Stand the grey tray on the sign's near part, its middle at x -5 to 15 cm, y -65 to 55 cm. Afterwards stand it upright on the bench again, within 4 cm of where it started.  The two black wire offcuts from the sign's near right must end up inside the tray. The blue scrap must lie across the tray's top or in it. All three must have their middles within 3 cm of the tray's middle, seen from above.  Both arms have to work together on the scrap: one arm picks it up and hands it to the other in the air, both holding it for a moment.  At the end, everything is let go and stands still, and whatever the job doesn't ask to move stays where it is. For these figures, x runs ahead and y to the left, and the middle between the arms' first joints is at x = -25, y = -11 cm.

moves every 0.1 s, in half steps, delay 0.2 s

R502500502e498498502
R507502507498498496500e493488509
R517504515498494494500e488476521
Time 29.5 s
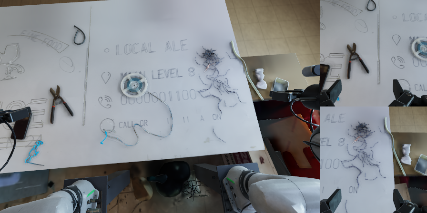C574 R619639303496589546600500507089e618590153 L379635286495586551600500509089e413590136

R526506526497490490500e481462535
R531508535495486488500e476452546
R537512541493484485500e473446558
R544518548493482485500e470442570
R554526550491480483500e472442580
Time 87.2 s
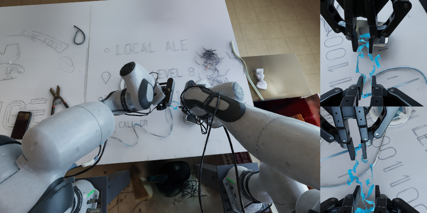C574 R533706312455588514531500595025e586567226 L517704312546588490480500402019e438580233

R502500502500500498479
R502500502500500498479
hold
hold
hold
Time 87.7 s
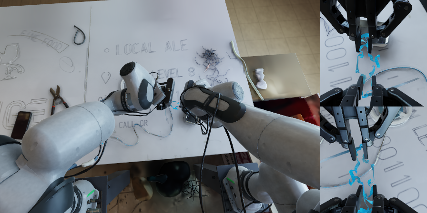C574 R533706312456589514531500595021e586567226 L517704312546588490480500402019e438580233

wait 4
L500500500500500500525
L500500500500500500525
L500500500500500500525
L500498504500498500516
R496500496 L487476509500498500507
R498500496 L477454510
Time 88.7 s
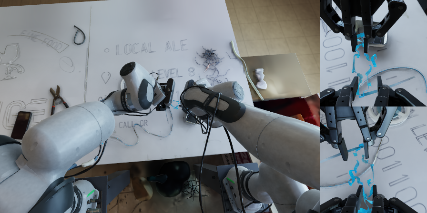C574 R534706313456589515531499595021e586567226 L517705312546588489479499402037e438580233

R525510492500504502490 L465440507
R549518486500510502490 L462444503
R570524484500512502490 L457452505
R565520485502510502490 L455452506
R563522487502510500490 L449454506
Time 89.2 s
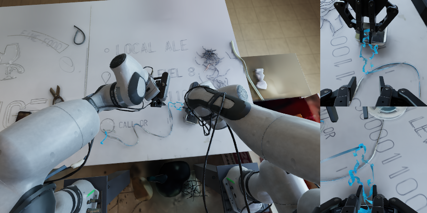C574 R540708311457589516535500593021e589566227 L510693314547588490480499402044e431575229

R564524483500512500490 L448460504
R537512491500508500490 L468478501
R531514492502506502490 L472482502
R531518494502506500490 L474482504
R541524489500506500490 L465476505
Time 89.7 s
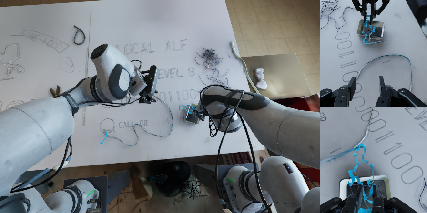C574 R554713307458589520544500590021e595565230 L499683315547588490480499402044e423570225

R520512496 L478482502
R506514500 L486490501
R504520500 L488492501
R504526500 L482486503
R502518500 L484488501
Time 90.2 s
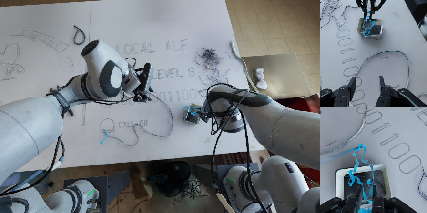C574 R560717306458588521547501588021e592566230 L494680315547588490480499402044e420569223

R502512502 L488492503
R504512502 L490494503
R502516502 L488492503
R502518502 L488490501
R500510502 L494494500
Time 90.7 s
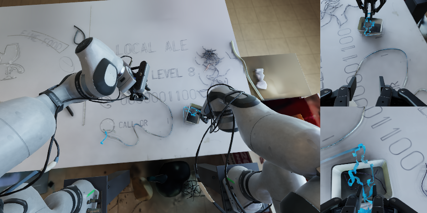C574 R561722306458588521547501589021e581569229 L490677316546588490480499402044e418568222

hold
hold
hold
hold
R500500500502502500515
R500500500500502500515
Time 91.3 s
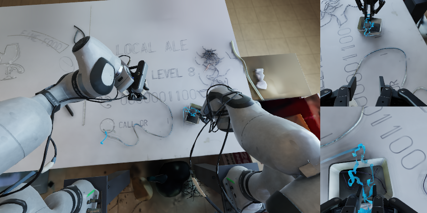C574 R561724306459589521546500589021e577571229 L489676316547588490480499402044e417567222

R500500498500500500515
R500500498500500500508
R510478495
R521456490500500498500
R510448475497498486500
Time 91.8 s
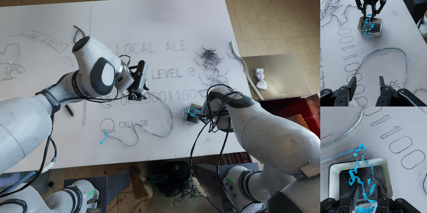C574 R561723306459589522547500588036e580570229 L489676316547588490480499402044e417567222

R499458466494496473500
R471484462493494463500
R457502456493492459500e489494467
R449502460495492457500e480494468
R439502455497492458500e484496475
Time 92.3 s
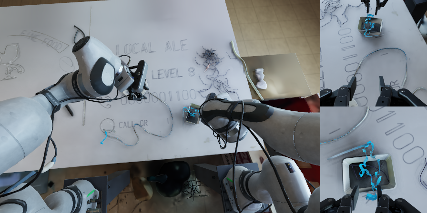C574 R563716300471594518545497589036e606564232 L489676316547588490480499402044e417567222

R440510443498490456500e480498480
R445516433498490454500e473500486
R457522432500492454500e469502491
R473524442501494458500e470502496
R482522454503496462500e472502500
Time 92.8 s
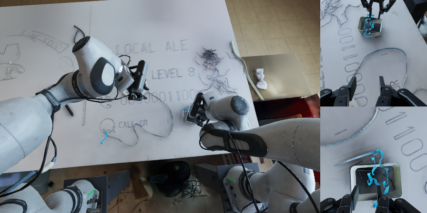C574 R555715298483598514539494592036e604564229 L489676316547588490480499402044e417567222

R488516469504498470500e476504502
R491510485504498480500
R491504493501498488500
R496504496498500494500
R496504496
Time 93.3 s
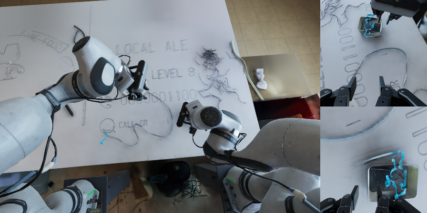C574 R550717290503599515534485593036e600564229 L489676316547588490480499402044e417567222

R502504498
R502504498
R502504498
R502504500
hold
hold
